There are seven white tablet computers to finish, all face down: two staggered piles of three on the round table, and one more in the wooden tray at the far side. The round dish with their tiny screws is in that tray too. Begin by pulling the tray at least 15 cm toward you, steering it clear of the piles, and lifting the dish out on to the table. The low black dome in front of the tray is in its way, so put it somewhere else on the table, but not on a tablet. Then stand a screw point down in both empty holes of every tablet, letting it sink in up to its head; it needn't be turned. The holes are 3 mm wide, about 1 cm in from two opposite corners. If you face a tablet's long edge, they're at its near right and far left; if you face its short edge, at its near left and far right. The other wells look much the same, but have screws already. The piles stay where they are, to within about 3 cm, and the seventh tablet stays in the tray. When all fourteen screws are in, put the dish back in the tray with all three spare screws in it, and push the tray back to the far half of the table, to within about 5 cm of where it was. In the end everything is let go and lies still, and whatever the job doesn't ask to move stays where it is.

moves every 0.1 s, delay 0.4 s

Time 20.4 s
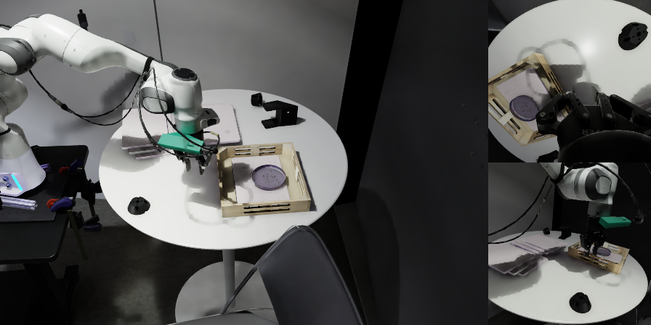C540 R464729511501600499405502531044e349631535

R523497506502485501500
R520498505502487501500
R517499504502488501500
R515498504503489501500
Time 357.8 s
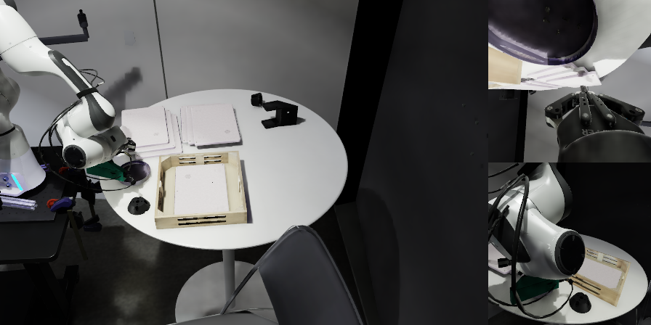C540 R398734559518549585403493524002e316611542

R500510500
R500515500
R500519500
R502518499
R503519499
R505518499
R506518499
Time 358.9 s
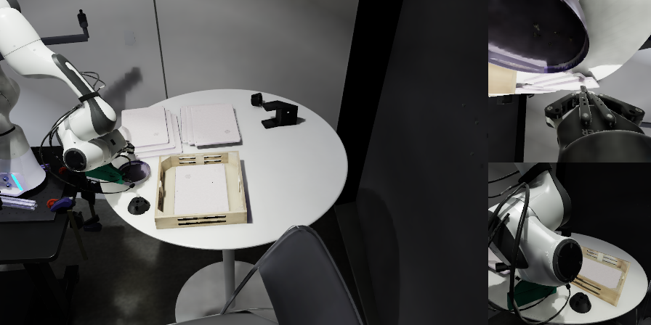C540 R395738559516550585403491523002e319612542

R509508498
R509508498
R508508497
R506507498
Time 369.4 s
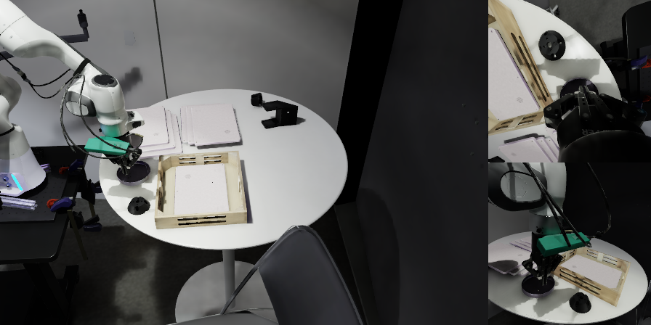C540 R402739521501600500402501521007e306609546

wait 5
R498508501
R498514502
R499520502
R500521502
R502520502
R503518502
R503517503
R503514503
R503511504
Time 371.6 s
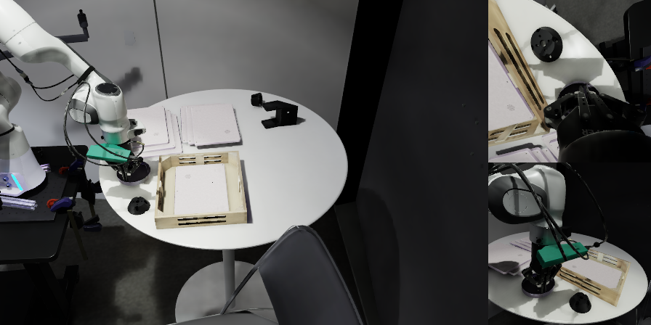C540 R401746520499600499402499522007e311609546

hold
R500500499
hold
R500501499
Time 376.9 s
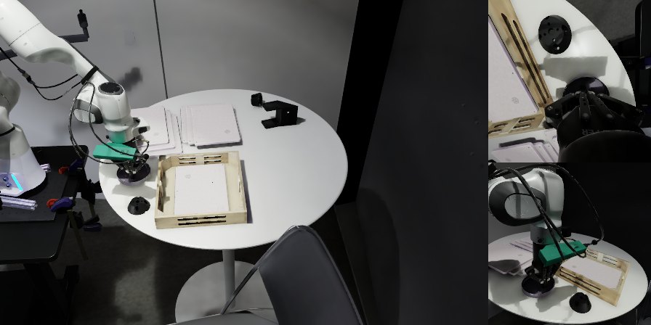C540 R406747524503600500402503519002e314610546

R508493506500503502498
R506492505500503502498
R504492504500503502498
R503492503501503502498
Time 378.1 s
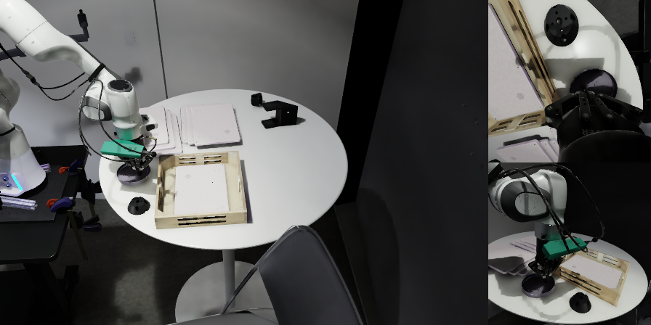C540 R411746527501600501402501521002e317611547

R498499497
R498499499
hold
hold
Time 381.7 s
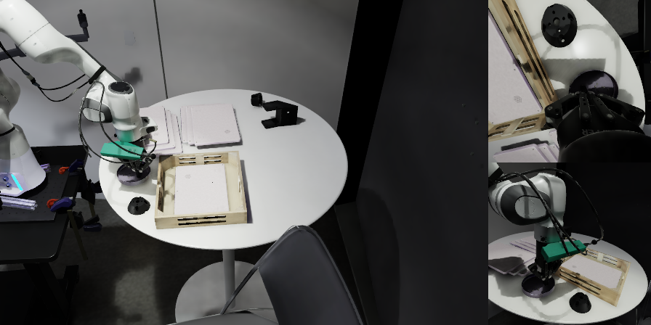C540 R411748526501600500403501522002e318611547

hold
R500501500
hold
hold
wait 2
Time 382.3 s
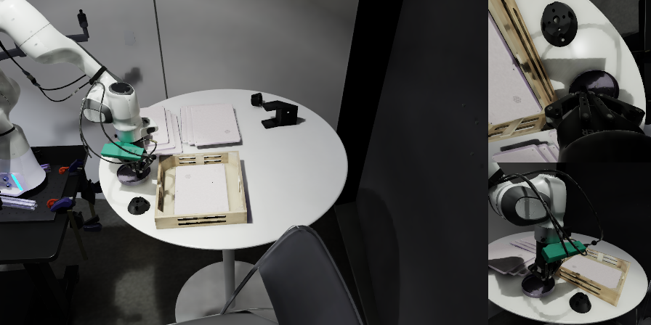C540 R411749527500600500402500522002e319611547

R500500500500500500514
R500500500500500500505
hold
R500500500500500500495
hold
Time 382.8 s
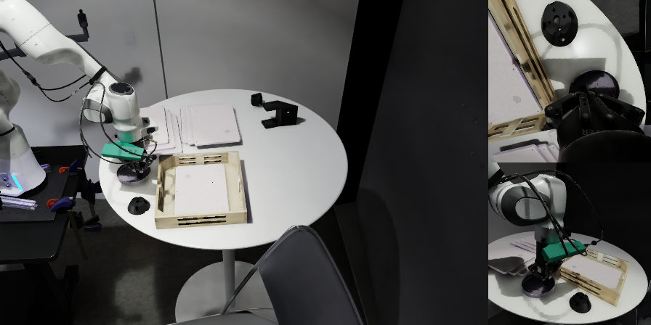C540 R411749526501600500402501522003e319612547

hold
hold
hold
hold
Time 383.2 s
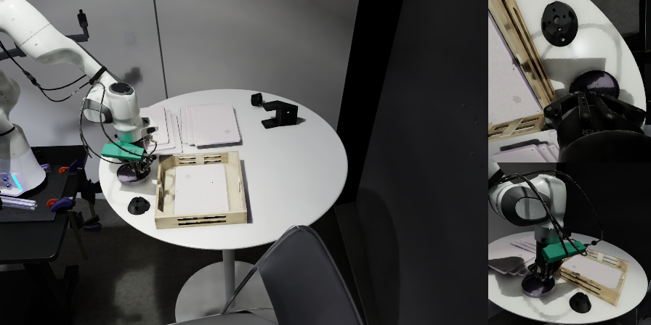C540 R411749527501600500402501522007e319611547

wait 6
R500496500
R500491500
R500479501
R499468501
R496464503
R494463503
R492475502
R490486501
R490495500
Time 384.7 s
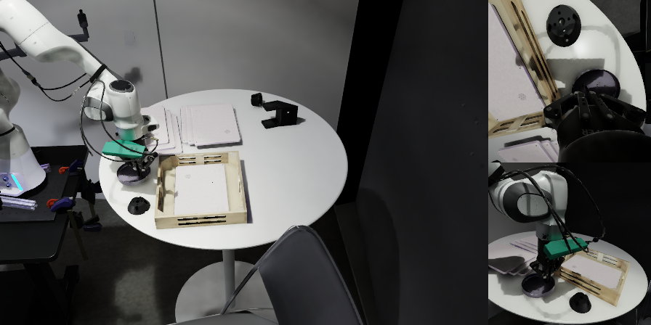C540 R413745526502600500402502522007e318611547

R490499500499500503500
R490499500499500503500
R490499500499500503500
R490499500499500503500
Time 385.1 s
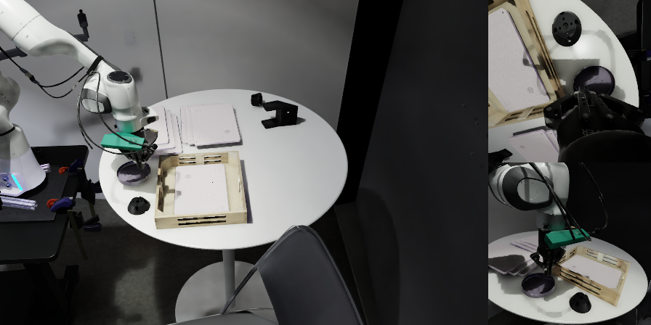C540 R414739527503600501402503522007e313610547

R490499500
R492499499
R494498499
R496497500
R497497501
R498497501
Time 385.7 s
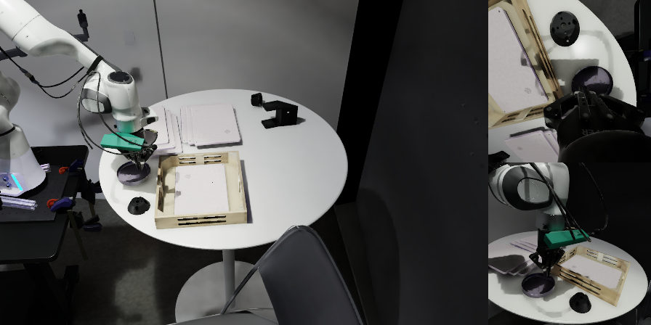C540 R412739527501600501402501521007e313610547

R499498501
hold
hold
hold
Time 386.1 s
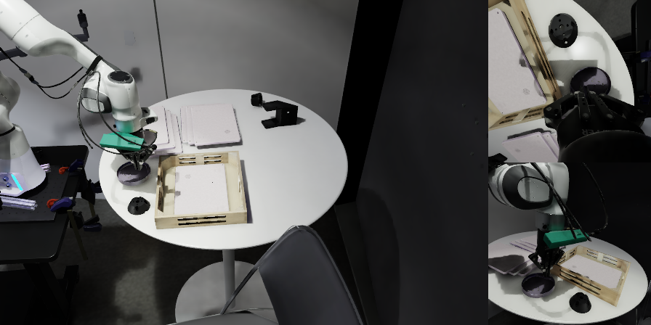C540 R411739527500600500402500521007e313610547

hold
hold
R501509500
R501516499
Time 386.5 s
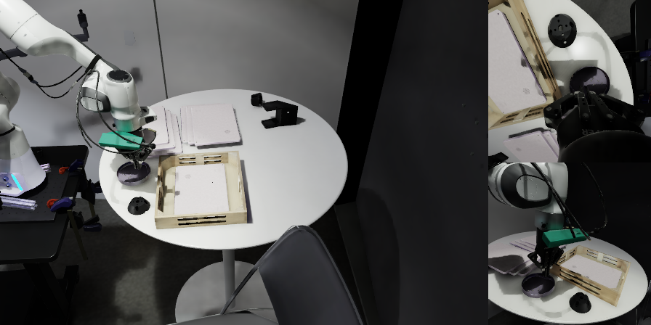C540 R411739527500600500402500522007e312610547

R502520499
R505521498
R507521498
R508519499
R508518499
R508515499
R508512500
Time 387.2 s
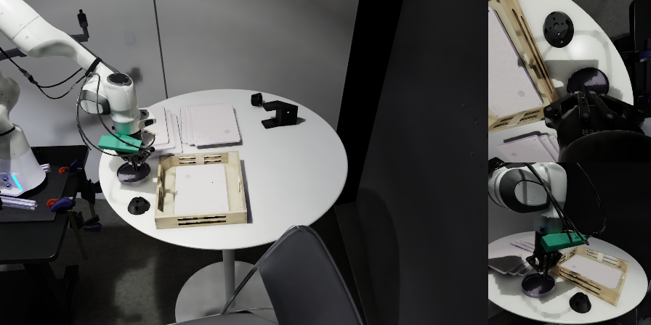C540 R409742527499600500402499522007e313610547

R508509500
R508508500
R508507500
R508507500
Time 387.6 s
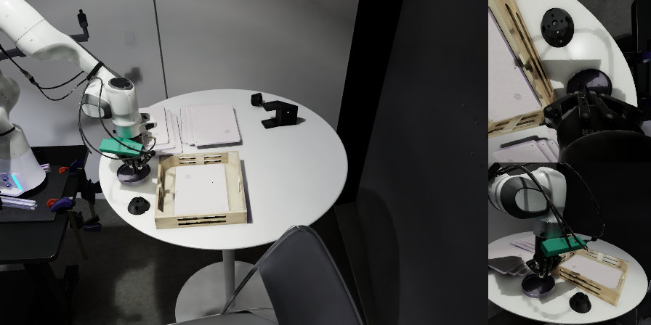C540 R409745527498600500402498522007e316611547

R507506500
R505505500
R503503500
R502501500
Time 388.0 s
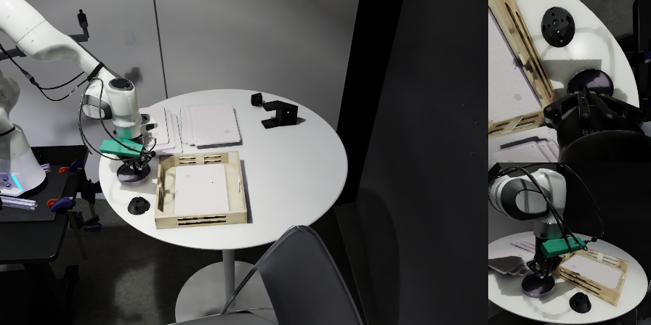C540 R410746527499600500402499522007e316611547

R502499500
R502499500
R502499499
hold
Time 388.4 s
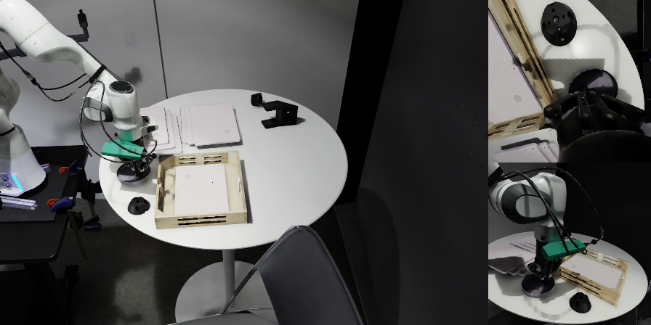C540 R411748527500600500403500522007e318611547

hold
R501500500
hold
R499501500
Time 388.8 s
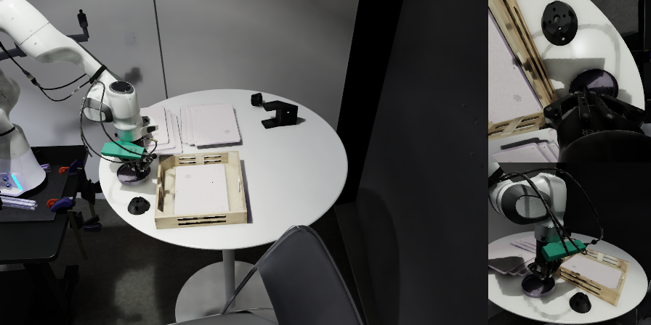C540 R411748527500600500402500522007e318611547

R499501500
R499501500
hold
R500501500
hold
R500501500
R500501500
R500502500
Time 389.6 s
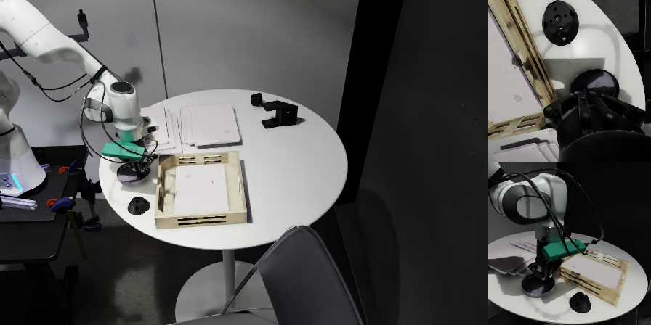C540 R411748527500600500402500522007e319612547

hold
hold
hold
R501501500
R501501500
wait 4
R500501500500499500493
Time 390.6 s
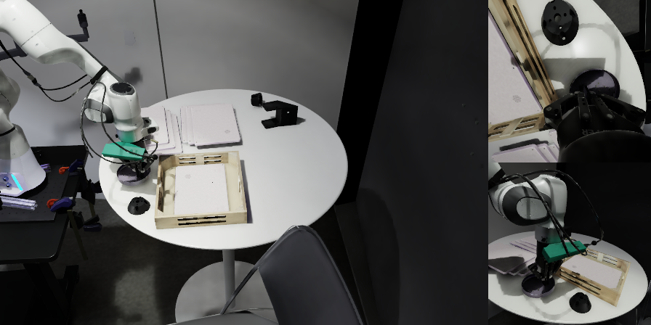C540 R411749527500600500402500522007e319612547

R500501500500499500493
R499501500500499500495
hold
hold
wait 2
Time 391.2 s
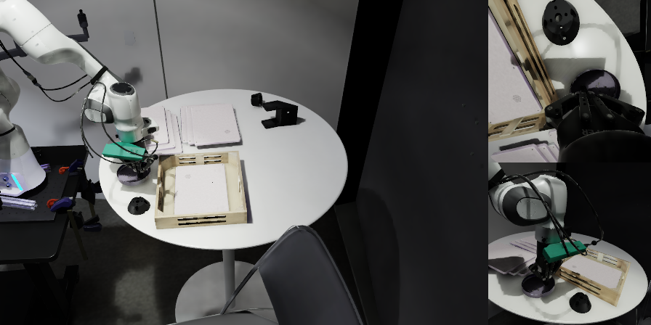C540 R411749527500600500402500521002e319612547

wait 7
R499500500
R499499500
R499493500500502500498
R500486500500503500498
R501474502501507500498
R502462503501510500498
R508456514502515500498
R513455524502518500498
R518464536502520500498
R521473544502520500498
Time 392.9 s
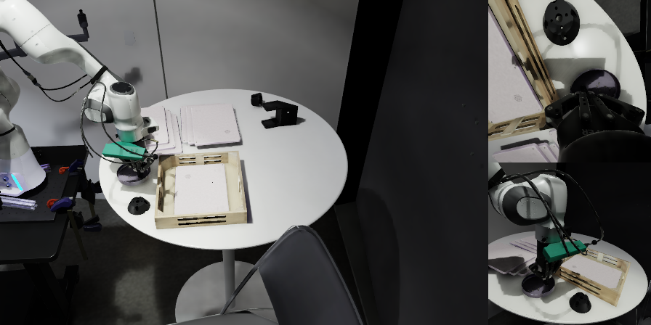C540 R412748527501600500402501522002e319611547

R520481542502518501498
R521485542502518502498
R522487540502519502498
R523489537502518502498
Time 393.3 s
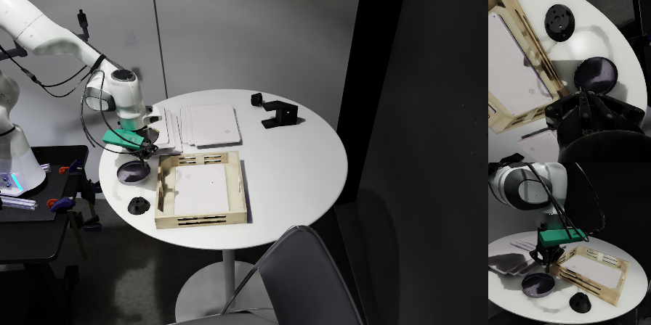C540 R416739533503600502407502536002e315610548

R525490538502519502498
R526490539502519502498
R525490537502518502498
R525490539501518502498
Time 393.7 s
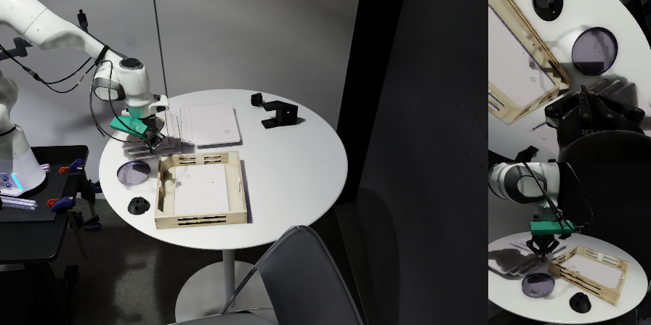C540 R422736545505600504414502551002e316611550

R526489540501519501498
R524489538501518501498
R526489539501518501498
R527489539501519501498
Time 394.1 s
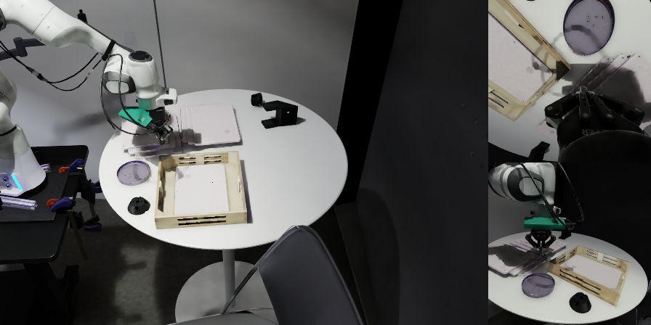C540 R429734557507600505423502564002e320612553

R526490536501518501498
R526490538501518501498
R527489539500519501498
R525489536500518501498
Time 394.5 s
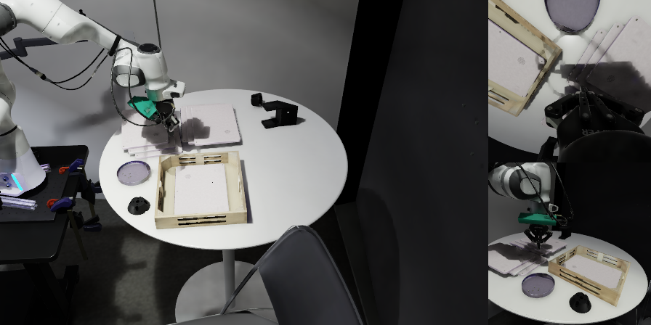C540 R435733568509599506434501575002e324613555

R526489538500518501498
R527489538499518501498
R525489534498517501498
R526489535498518501498
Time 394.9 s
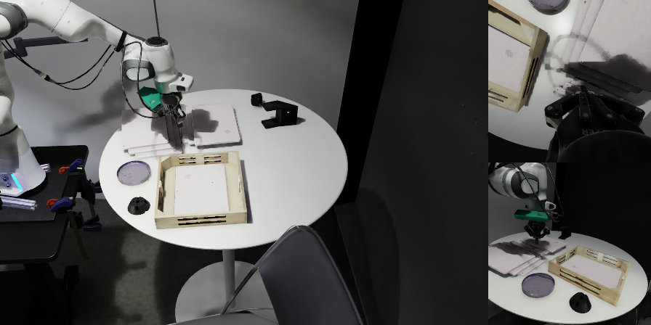C540 R442732580511599507447500585002e329616559

R527489535498519501498
R526489532497518501498
R527488532497518500498
R529488533496518500498
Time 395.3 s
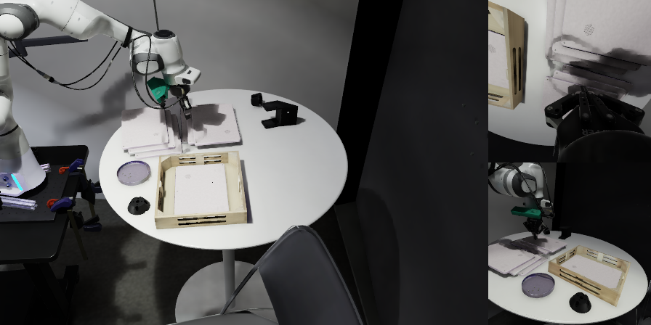C540 R448730592513599508460498592002e333619563

R527488530496517500498
R528488532496518500498
R529488534496519499498
R528488531496518499498
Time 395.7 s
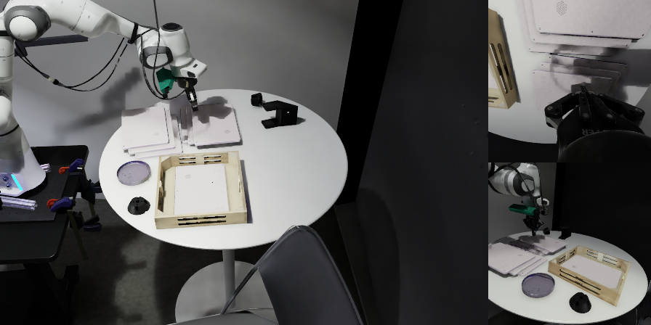C540 R454729604515599507475497597002e338622567

R529488532495519499498
R530487533495519499498
R529487530495518499498
R529487531495518499498
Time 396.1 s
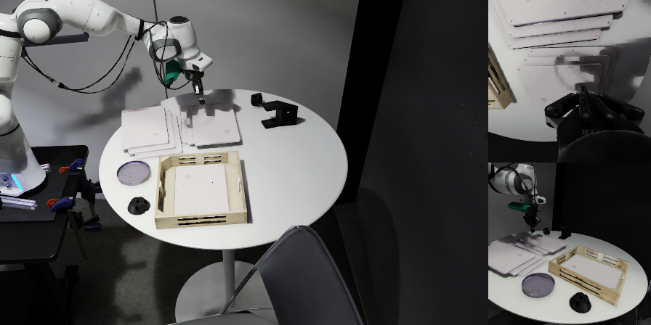C540 R460728615517598505490496599002e342628573

R528487529495517499498
R526487526495516498498
R523488521495514498498
R520489517495513498498
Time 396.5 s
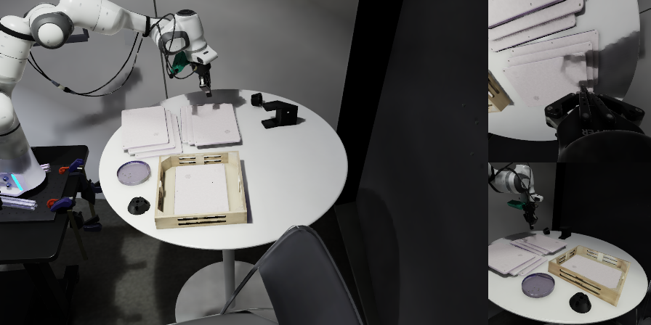C540 R466727626518598503506496600002e347635579

R517489512495511498498
R515489509495510499498
R512488507495509499498
R511488506495508499498
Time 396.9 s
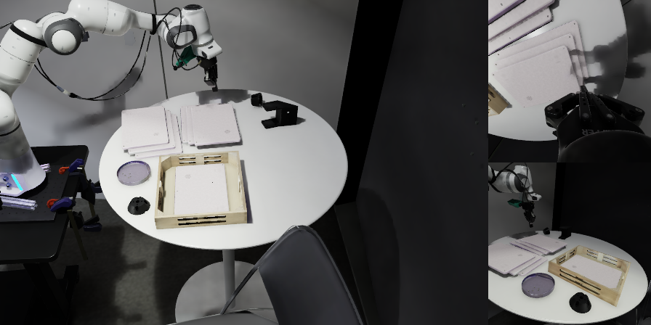C540 R472726635519598500518496598002e352643585

R509488504495507498498
R507491502496506498498
R505493501496506499498
R503493498496505499498
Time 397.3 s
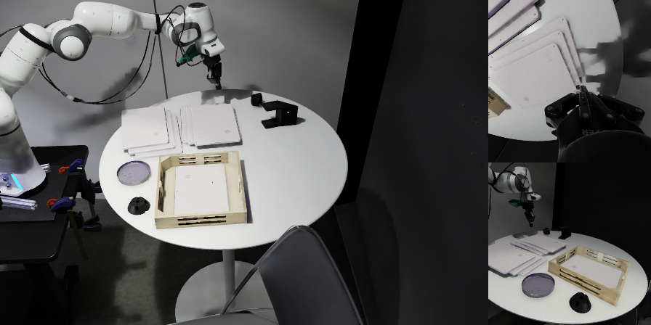C540 R475727639519598498524497597002e355650588

R502492497496505499498
R501490496496505499498
R500488496496505499498
R500487497496504499498
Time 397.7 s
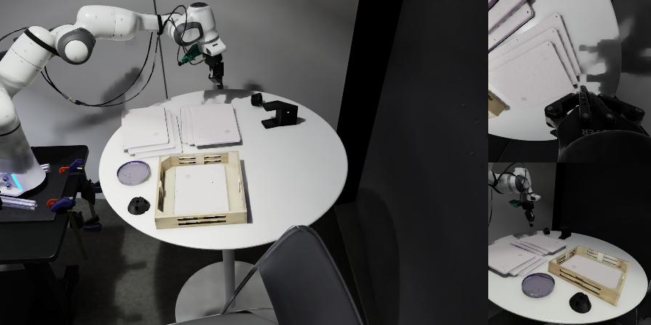C540 R477728641519598498526497597002e357654589

R500487497496504499498
R500487496496504499498
R500489497496503499498
R500493497497502499498
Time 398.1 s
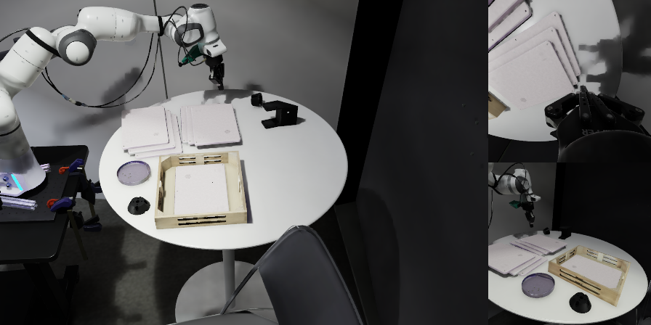C540 R477729641519598497526497596002e357655589

R501498498
R501501498
R501502498
R500502499
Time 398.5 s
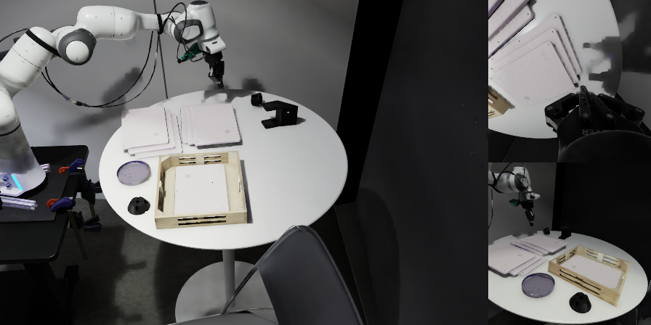C540 R477726641520598495529499596002e357655590

hold
hold
hold
hold
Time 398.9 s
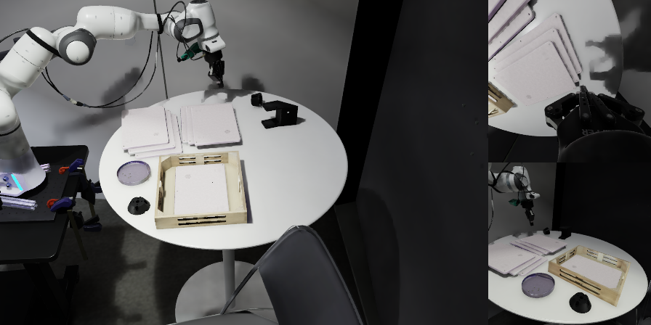C540 R477725641520598493530501595002e357656590

R500499499e500499499
R501501496498501499498e500499499
R502504491496503498498e499497499
R503507485493505496498e498496500
R503511482491507494498e497494500
R503513480488507492498e495491500
R503514480487507489498e494489500
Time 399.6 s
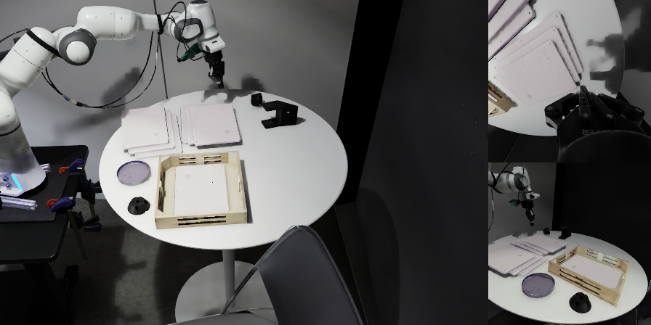C540 R477726640521597491530502595002e357656590

R503513482487506487498e492486500
R502512485488504485498e491483500
R499510488488502484498e489480499
R496507493489499483498e487477499
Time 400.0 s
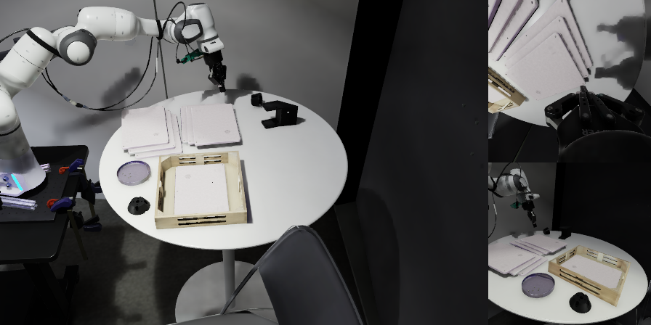C540 R480727633527594478537511592002e357656591

R492505500490497483498e486475498
R488504507491494483498e485474498
R485504513493492484498e485473497
R482505517495490485498e485473497
